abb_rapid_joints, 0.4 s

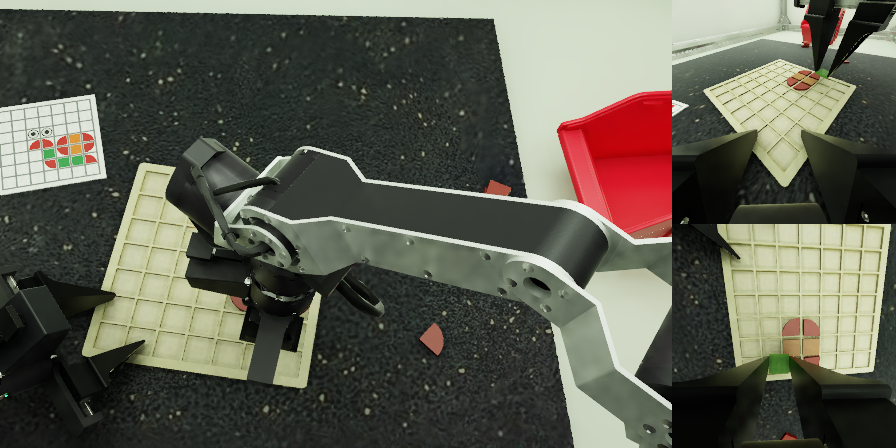R joints 51 112 72 -45 2 -26, 237 -17 37, 7 4 -100, 97 -24 6, 23. L joints -15 99 7 50 31 29, 238 132 14, 47 -67 -58, -84 -55 -5, 54. Camera 9 3 691, 44 -11 -89, -5 -99 10
T_ROB_R: MoveAbsJ [50.6,111.9,72.1,-44.9,2.5,-26.0], vmax, fine, tool0;
T_ROB_R: g_MoveTo 23.5;
T_ROB_L: MoveAbsJ [-15.0,98.8,7.2,50.1,30.7,28.6], vmax, fine, tool0;
T_ROB_L: g_MoveTo 53.5;

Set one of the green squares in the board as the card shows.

T_ROB_R: MoveAbsJ [52.9,114.1,73.0,-43.0,3.1,-26.0], vmax, fine, tool0;
T_ROB_R: g_MoveTo 16.5;
T_ROB_L: MoveAbsJ [-14.6,100.0,6.3,45.9,28.3,29.3], vmax, fine, tool0;
T_ROB_L: g_MoveTo 52.4;
